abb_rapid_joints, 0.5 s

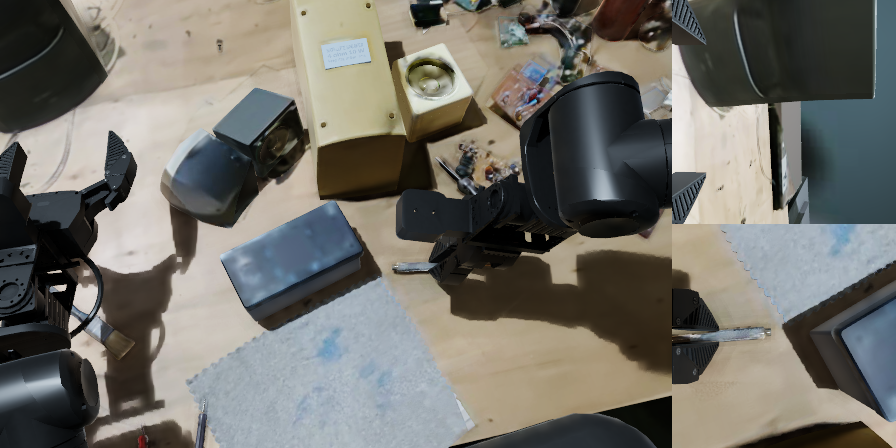R joints -80 -62 106 -126 -69 58 1, 328 -188 22, 7 19 -98, 94 -34 0, 10. L joints 0 11 3 -115 8 36 -9, 591 232 156, 95 -14 -29, -15 -99 -1, 108. Camera 146 20 813, 33 -10 -94, -29 -96 0
T_ROB_R: MoveAbsJ [-80.3,-62.4,105.6,-126.5,-69.0,58.1,1.2], vmax, fine, tool0;
T_ROB_R: g_MoveTo 10.5;
T_ROB_L: MoveAbsJ [-0.1,11.0,3.4,-114.8,7.8,35.6,-8.9], vmax, fine, tool0;
T_ROB_L: g_MoveTo 107.8;

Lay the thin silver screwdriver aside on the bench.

T_ROB_R: MoveAbsJ [-79.8,-62.0,105.8,-125.8,-69.2,57.7,0.6], vmax, fine, tool0;
T_ROB_R: g_MoveTo 30.2;
